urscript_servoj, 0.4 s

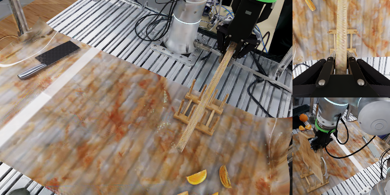R joints 40 19 12 126 -3 24 53, 352 233 305, 15 1 -99, -1 -100 -1, 19. Camera 941 235 771, -58 -22 -79, -47 88 10
servoj([0.6925, 0.3343, 0.2084, 2.2077, -0.0513, 0.4146, 0.9283])
rq_move(204)

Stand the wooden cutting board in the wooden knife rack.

servoj([0.7198, 0.3375, 0.2387, 2.2902, 0.0724, 0.3942, 0.9293])
rq_move(255)
